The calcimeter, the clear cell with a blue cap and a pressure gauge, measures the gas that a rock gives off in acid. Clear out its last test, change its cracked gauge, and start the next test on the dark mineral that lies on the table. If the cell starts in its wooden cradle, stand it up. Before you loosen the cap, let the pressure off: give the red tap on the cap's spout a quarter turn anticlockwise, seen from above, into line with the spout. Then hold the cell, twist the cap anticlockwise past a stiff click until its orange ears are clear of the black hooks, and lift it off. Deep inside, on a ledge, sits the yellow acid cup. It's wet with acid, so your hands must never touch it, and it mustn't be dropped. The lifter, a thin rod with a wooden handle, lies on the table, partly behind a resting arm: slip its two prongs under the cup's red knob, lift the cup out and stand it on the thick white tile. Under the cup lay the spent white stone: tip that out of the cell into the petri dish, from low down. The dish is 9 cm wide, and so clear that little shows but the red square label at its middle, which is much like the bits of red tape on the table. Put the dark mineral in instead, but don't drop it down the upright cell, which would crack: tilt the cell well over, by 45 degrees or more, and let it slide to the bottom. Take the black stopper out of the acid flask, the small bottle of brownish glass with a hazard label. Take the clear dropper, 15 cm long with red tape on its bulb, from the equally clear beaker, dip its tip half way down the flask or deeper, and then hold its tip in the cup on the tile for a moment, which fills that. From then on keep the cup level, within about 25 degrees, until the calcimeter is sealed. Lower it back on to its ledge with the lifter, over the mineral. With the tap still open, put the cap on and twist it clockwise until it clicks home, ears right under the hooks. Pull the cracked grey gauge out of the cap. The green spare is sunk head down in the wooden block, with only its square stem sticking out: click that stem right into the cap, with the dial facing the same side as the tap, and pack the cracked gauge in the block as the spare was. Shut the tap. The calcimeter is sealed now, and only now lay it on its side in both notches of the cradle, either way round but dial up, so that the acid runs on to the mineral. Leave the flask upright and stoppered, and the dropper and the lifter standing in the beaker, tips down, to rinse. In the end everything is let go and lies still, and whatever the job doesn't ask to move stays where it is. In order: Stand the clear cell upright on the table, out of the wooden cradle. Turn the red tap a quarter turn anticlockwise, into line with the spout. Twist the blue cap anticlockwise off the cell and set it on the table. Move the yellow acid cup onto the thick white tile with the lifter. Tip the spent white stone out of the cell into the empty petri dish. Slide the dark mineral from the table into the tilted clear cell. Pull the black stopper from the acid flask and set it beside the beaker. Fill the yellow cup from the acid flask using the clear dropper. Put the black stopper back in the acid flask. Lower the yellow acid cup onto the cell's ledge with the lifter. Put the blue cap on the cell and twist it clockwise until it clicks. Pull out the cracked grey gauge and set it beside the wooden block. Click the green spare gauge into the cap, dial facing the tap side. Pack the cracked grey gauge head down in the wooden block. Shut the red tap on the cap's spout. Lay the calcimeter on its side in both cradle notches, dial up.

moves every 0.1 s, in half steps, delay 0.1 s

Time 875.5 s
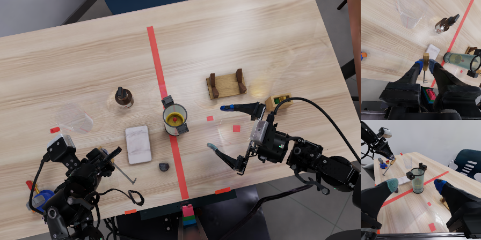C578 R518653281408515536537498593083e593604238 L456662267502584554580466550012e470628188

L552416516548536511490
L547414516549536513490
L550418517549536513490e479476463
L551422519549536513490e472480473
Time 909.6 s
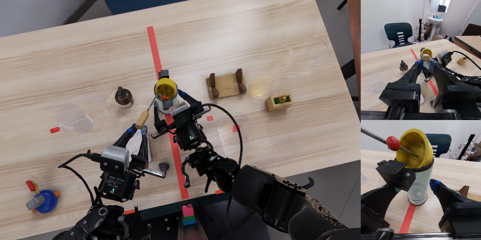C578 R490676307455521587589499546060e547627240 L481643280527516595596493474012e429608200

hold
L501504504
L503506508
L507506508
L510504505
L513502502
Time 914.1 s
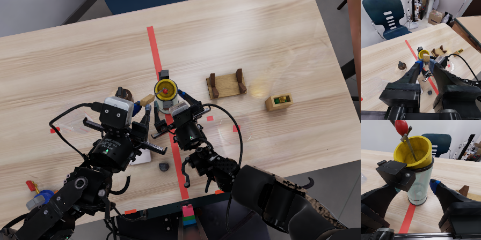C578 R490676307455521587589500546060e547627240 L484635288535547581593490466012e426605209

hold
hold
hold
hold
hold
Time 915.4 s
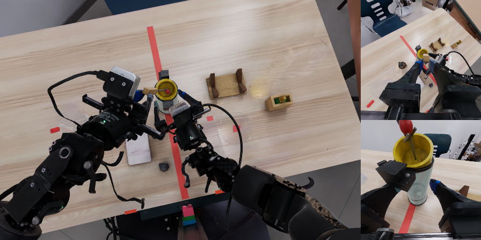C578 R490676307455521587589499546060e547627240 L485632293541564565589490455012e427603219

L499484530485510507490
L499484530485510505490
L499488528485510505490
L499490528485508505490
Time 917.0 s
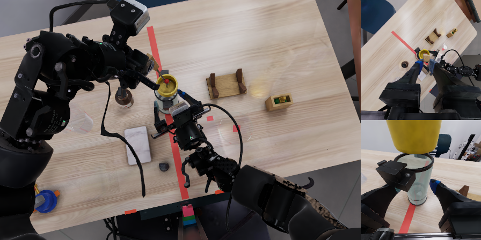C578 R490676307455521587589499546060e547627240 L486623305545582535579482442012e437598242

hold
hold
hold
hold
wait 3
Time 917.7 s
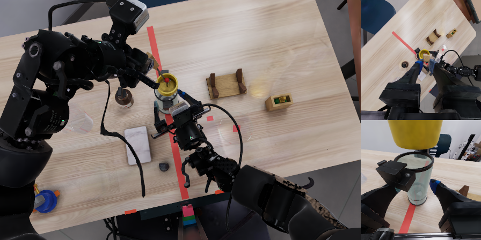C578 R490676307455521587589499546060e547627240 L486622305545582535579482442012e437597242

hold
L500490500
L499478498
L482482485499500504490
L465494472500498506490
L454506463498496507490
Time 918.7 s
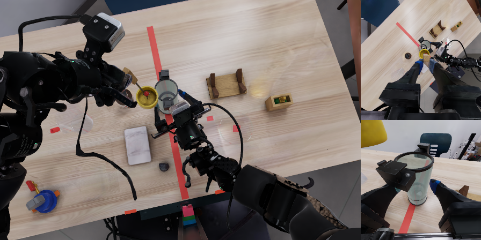C578 R491676307455523586589500546060e549627240 L475622296539585535582485445013e429596233

R537482492503484503490 L479544444498500507490
R543480484503472503490 L486550444498500507490
R545480477505466503490 L486552446499498509490
R547478476506464504490 L488554445498498507490
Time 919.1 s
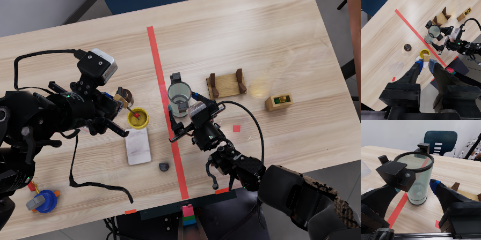C578 R500675304444525579582500557060e562625240 L470630286534587536584489446013e425597222

R541476478506466504490 L491552446497500505490
R523476488506478504490 L494538462
R520476491506480506490 L499536471497502503490
R517476488505478509490 L499536477
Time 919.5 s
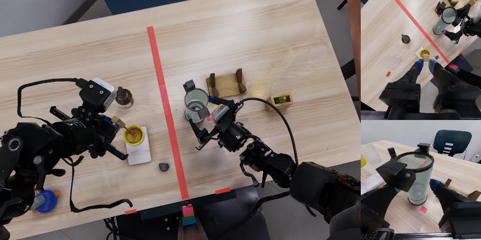C578 R509675299430526567569499572060e573621241 L468638278531588536585491448013e423596214

R522478491506480506490 L497540473497500503490e503512478
R521484499505488503490 L500528481e503512484
R515482499506488504490 L503520491
R512480498504488507490 L505518496
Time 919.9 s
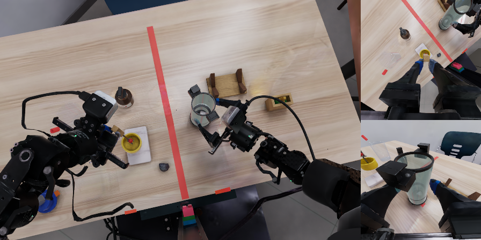C578 R514673296422525557559500581060e577618242 L467644275529589535585493448012e423597210

R513482500504490505490 L503520495
R513484502505492503490 L503520495
R511482503506492504490 L503520495
R511482501504490507490 L504520494
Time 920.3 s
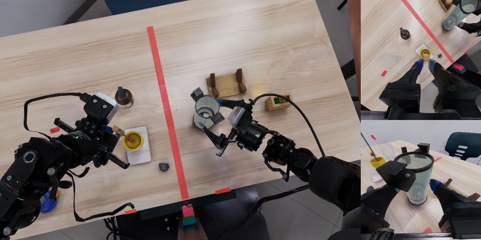C578 R516673295417524551553500585060e579617243 L466647275529589536586493449012e423598210

R511484501504492505490 L504520494
R508486504504496505490 L504516494
R501484508504498505490 L504510494
R496484508504500505490 L505506496
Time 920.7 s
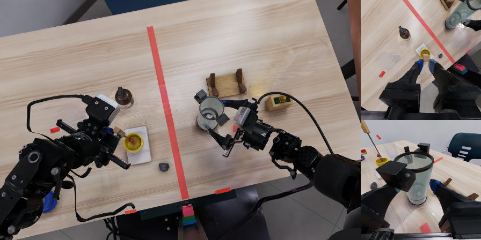C578 R518673294415525547549500587060e580616243 L467648275529589536586493449013e423598210

R496484508504500505490 L505506496
R496484506504500507490 L505506496
R496484506504500507490 L503506495
R497490505 L503504497
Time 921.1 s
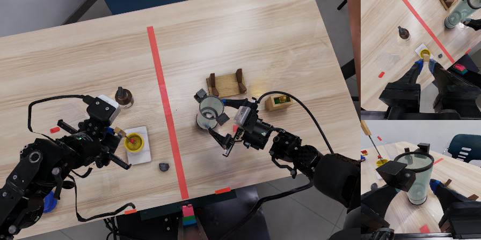C578 R518672294415523547549500587060e579616244 L467649274529589536585493448013e423599210

R501496504
R501496502
hold
hold
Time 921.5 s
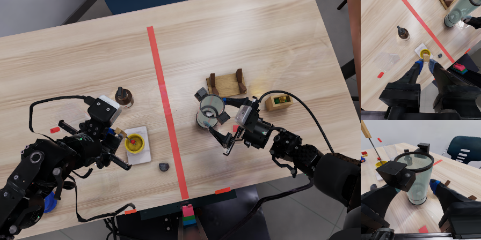C578 R518671295415522548549500587060e579616244 L467649274529589535585493448013e424599210

hold
L502518499
L502536499
L503536495
L501526497
L500518500
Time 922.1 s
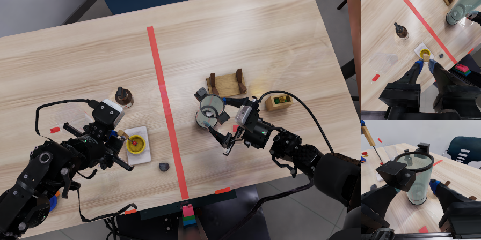C578 R518671295415522548549500587060e579616244 L467655274529589535585493448013e424601210

L500518500
L500512500
L500506500
L495500504
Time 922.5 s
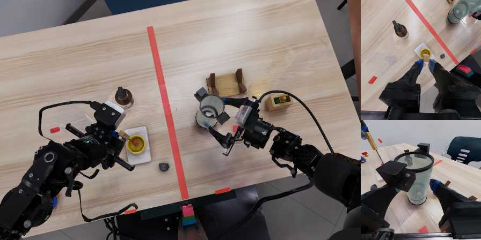C578 R518671295415521548549500587060e579616244 L467657274529589535585493448013e425602210

L489500506
L484498509
L483498512
L482494515
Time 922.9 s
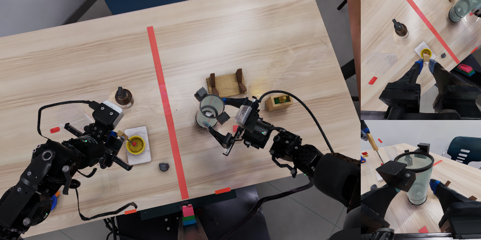C578 R518671295415521548549500587060e579616244 L466658274529589534585492447013e425602210

L482490515
L484472514
L487458511
L483448512
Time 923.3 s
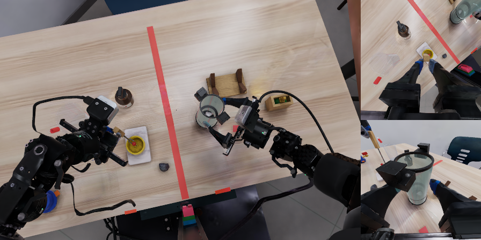C578 R518671295415521548549500587060e579616244 L463655276530589534585491448013e424600211

L485444511
L489462510
L494482506
L500494500
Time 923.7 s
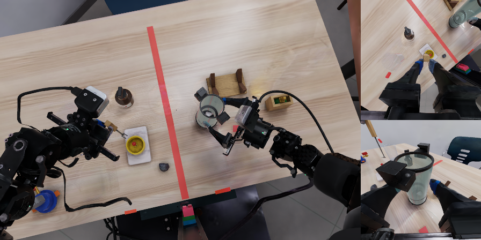C578 R518671295415521548549500587060e579616244 L462649278530589535585492448013e423598211

L500496500
L500494500
L498496501
L498496501
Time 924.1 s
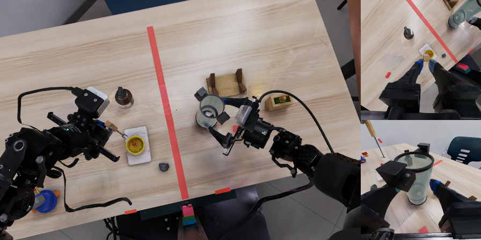C578 R518671295415521548549500587060e580615243 L462648278530589535585492448013e423598211

hold
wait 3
R517482494504508480490 L473510463497516509490
R534464489506514460490 L446522425494532519490
R545456483508516453490 L434532402487536525490
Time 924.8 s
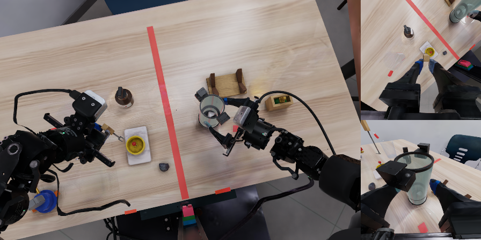C578 R520670294419530551552493585060e584612242 L458648274528590533581496442013e422595208

R537462477508516453490 L445536398481534525490
R544480475507514451490 L450542399478532522490
R553488474507512451490 L450548399479532520490
R573504478508512447490 L447558404482528516490
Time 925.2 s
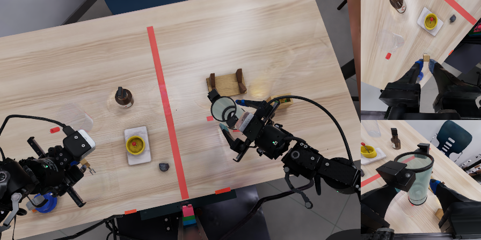C578 R531664292440551562555469578060e595600239 L445655256517597518565502424012e420585200

R581512477508512447490 L448564408484526514490
R580526480508510447490 L465552438488514508490
R579538484507510445490 L485538467491504503490
R575552490507510445490 L502532493
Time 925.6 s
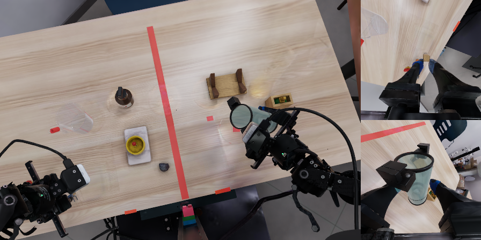C578 R548667288471565570542443570060e598595237 L436665242509599508553502415012e420582197

R572558495509510444490e486542484 L509534497
R565570499509508444490e476560478 L523532505496500501490
R566576503508510442490 L536530513495500504490
R546550499504508463490 L542534518496500506490
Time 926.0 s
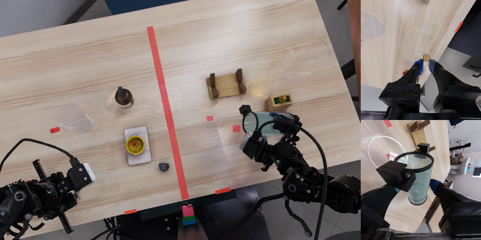C578 R558678288494566575523428565060e595601236 L439669244509599507552501415013e420586199

R525516500501504485490 L537536515494500506490
R512500504 L534540514494500506490
R514500504e500504487 L532544513494498506490
R511500503e501504485 L528546510492498509490
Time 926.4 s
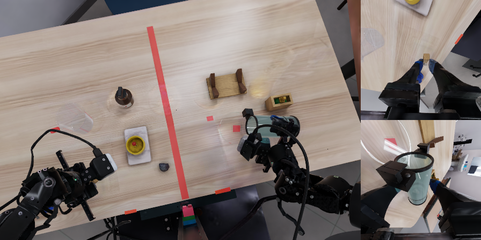C578 R560682288502566575518426565060e592606235 L447675248506600505552501415013e423597204

R513500500 L526548508492500509490
R508502497 L525552506494500506490
R506502498 L523556505494498506490
L517550501494498506490
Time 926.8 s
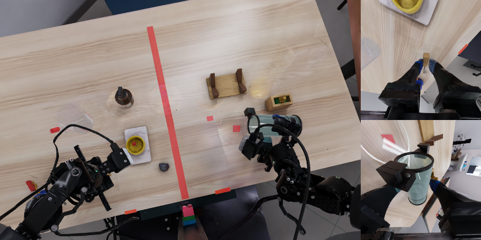C578 R562682288503566575517425564060e593606234 L452683251500600502552502415013e428606209

L512544498493500504490
L508538497495500504490
L507534496495500504490
Re500504487 L507522496
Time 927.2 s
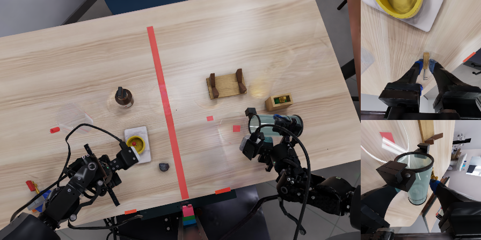C578 R562682288503565576517425564060e593606233 L453691252495600499552502415013e432612213

Re500504487 L506512494
L505506496
L505506496
L505506496
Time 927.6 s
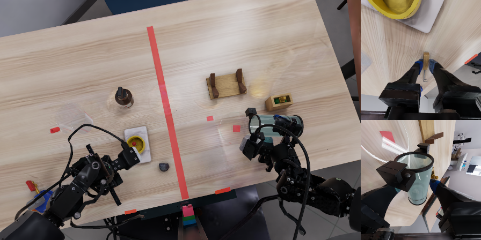C578 R563682288504566575517425564060e593607232 L453692252495600498552501415013e433613213

L505506496
L505504496
L504502499
L504502499
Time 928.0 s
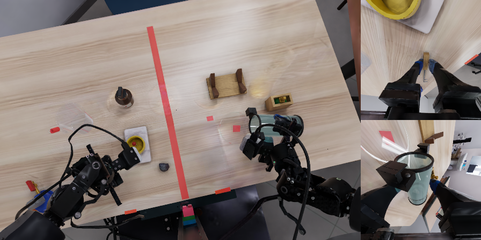C578 R563682288504566575517425564060e593607232 L453693252495600498552501415013e433613214

hold
hold
R496496501501500485490 L502500499499500498525
R494494502503500470490 L502500499499500498525
R489492504503500470490 L514474497503506497522
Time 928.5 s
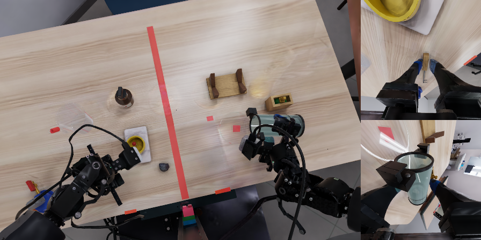C578 R563682288509564576510423564060e592608232 L454693252496600498552500415025e433613213

R487492504502500474490 L527448497505510496506
R492494503501502478490 L531442498506510494500
R494494502501500478490 L543458503508514491506
R496494501500500475490 L556470504509518489505
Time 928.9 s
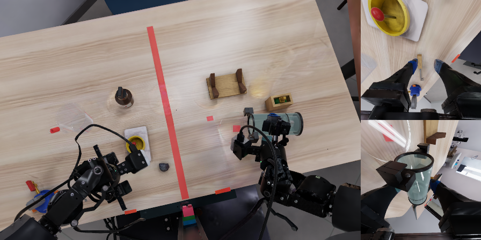C578 R561680289520561577497422563060e588612233 L461686251501600501547500412039e431611212

R497494503500502475490 L566476503508522487500
R495496504502500480490 L571486506506522485505
R497496503501500483490 L573492510504522486505
R500496500501500483490 L570496513503520489500
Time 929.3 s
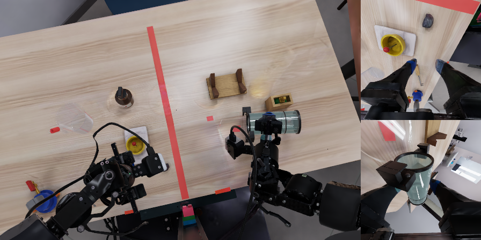C578 R560679289529557577486423562060e584615234 L473682252511599504535500406045e432612213

R501496502501500489490 L540496512502512493500
R500496500501500491490 L526506515503508495500
R502496499501502491490e492508490 L521514518503506497500
R500496500501500491490e492510488 L529512518503506495500
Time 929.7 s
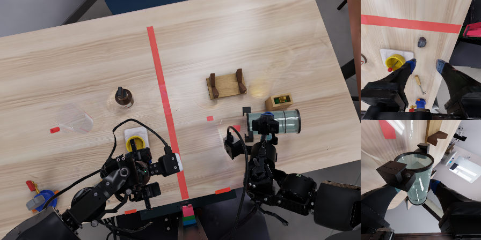C578 R560679289533554577481424562060e583616235 L483682254518598505528500404047e436616216

R500498500500500494490 L521510514501506497500
R504498499498500494490 L513508513502504499500
R504496501500502494490 L512506511501504497500
R503496501500502494490 L509506509
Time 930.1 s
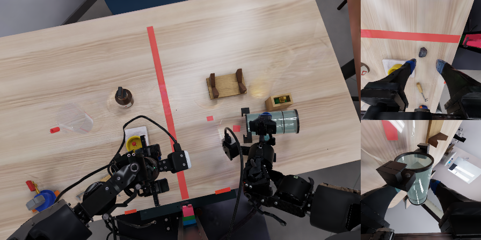C578 R559679289534554577478425562060e582618233 L488684256521598505525500403047e440618219

R501496502 L508506510502504499500
R503496503 L503504508
R500494500503500489490e488512489 L497500505
R496494499502500480490e479518486 L495500504
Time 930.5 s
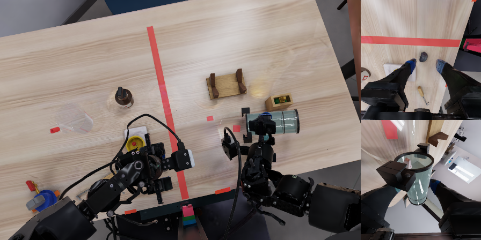C578 R559678289535552577476425562060e581618233 L490685258523597506523500403047e441619220

R494498496498502482490 L495498504
R496498495498502482490 L494500502
R498496501501502489490 L494500502
L494500502
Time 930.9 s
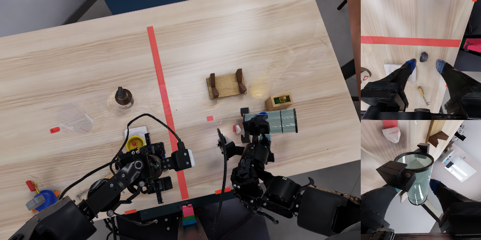C578 R558677289542547577468428562060e577621232 L490685258523597506523500403047e441619220

L496500501
hold
hold
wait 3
R483470499497494516490 L496506501496500514500
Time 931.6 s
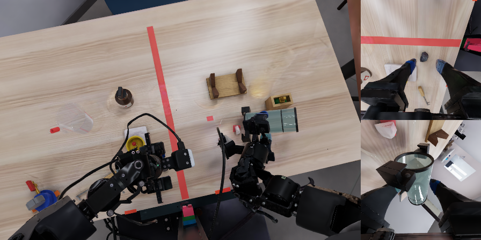C578 R558677289543547577467428562060e578620232 L490685258523597506523500403047e442619221

R466440499494488532490 L492514503493502530500
R443440500493482549490 L501520504492504528500
R430458498492478558490e540470487 L503526501495502523500
R415466490489478561490e528476484 L497528499496500514500
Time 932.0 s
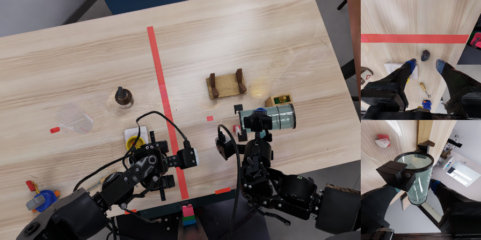C578 R550669289523559577479425563060e584616232 L489688258506600502520500402047e446621224

R413462487488480559490 L501526497
R406460489489480561490 L500516500
R405462487489480561490 L504506499
R408470484489480561490 L506500498e505508490
